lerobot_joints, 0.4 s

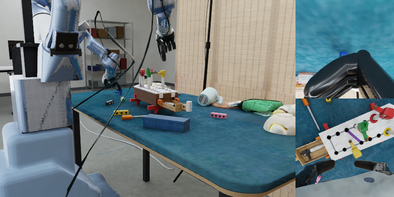R joints 92 -56 -15 -96 -74 40 1, 446 -49 232, -4 9 -99, 50 87 6, 34, tips -7 94 119, -23 119 144, -25 79 89, -39 79 74, -58 82 68. L joints -52 -105 -39 -42 -18 77 31, 473 454 31, 67 -10 -73, 11 99 -3, 30, tips 4 95 122, 24 119 144, 24 77 86, 39 75 74, 56 75 66. Camera -234 -966 266, 54 82 -18, 84 -55 0
{"right_j1.pos": 92.2, "right_j2.pos": -56.1, "right_j3.pos": -14.8, "right_j4.pos": -96.3, "right_j5.pos": -73.7, "right_j6.pos": 39.6, "right_j7.pos": 1.3, "right_grip.pos": 33, "right_thumb_x.pos": -7.0, "right_thumb_y.pos": 93.8, "right_thumb_z.pos": 118.7, "right_index_x.pos": -22.7, "right_index_y.pos": 119.4, "right_index_z.pos": 144.4, "right_middle_x.pos": -24.7, "right_middle_y.pos": 79.0, "right_middle_z.pos": 88.6, "right_ring_x.pos": -39.0, "right_ring_y.pos": 79.1, "right_ring_z.pos": 73.7, "right_little_x.pos": -57.6, "right_little_y.pos": 82.2, "right_little_z.pos": 68.1, "left_j1.pos": -52.2, "left_j2.pos": -105.4, "left_j3.pos": -39.3, "left_j4.pos": -42.3, "left_j5.pos": -17.6, "left_j6.pos": 76.9, "left_j7.pos": 30.9, "left_grip.pos": 30, "left_thumb_x.pos": 3.5, "left_thumb_y.pos": 94.8, "left_thumb_z.pos": 122.1, "left_index_x.pos": 23.9, "left_index_y.pos": 119.3, "left_index_z.pos": 144.1, "left_middle_x.pos": 24.2, "left_middle_y.pos": 77.4, "left_middle_z.pos": 86.5, "left_ring_x.pos": 39.5, "left_ring_y.pos": 74.9, "left_ring_z.pos": 74.3, "left_little_x.pos": 56.2, "left_little_y.pos": 75.2, "left_little_z.pos": 65.8}

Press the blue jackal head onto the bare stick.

{"right_j1.pos": 80.7, "right_j2.pos": -55.7, "right_j3.pos": -15.4, "right_j4.pos": -105.2, "right_j5.pos": -60.1, "right_j6.pos": 49.4, "right_j7.pos": -6.7, "right_grip.pos": 44, "right_thumb_x.pos": -7.3, "right_thumb_y.pos": 92.8, "right_thumb_z.pos": 119.9, "right_index_x.pos": -22.7, "right_index_y.pos": 121.5, "right_index_z.pos": 144.9, "right_middle_x.pos": -24.7, "right_middle_y.pos": 79.0, "right_middle_z.pos": 88.5, "right_ring_x.pos": -39.0, "right_ring_y.pos": 79.1, "right_ring_z.pos": 73.7, "right_little_x.pos": -57.6, "right_little_y.pos": 82.2, "right_little_z.pos": 68.1, "left_j1.pos": -52.0, "left_j2.pos": -105.4, "left_j3.pos": -38.7, "left_j4.pos": -41.4, "left_j5.pos": -17.0, "left_j6.pos": 74.2, "left_j7.pos": 32.0, "left_grip.pos": 36, "left_thumb_x.pos": 3.3, "left_thumb_y.pos": 95.4, "left_thumb_z.pos": 121.2, "left_index_x.pos": 23.9, "left_index_y.pos": 119.3, "left_index_z.pos": 144.1, "left_middle_x.pos": 24.2, "left_middle_y.pos": 77.4, "left_middle_z.pos": 86.4, "left_ring_x.pos": 39.5, "left_ring_y.pos": 74.9, "left_ring_z.pos": 74.3, "left_little_x.pos": 56.2, "left_little_y.pos": 75.2, "left_little_z.pos": 65.8}
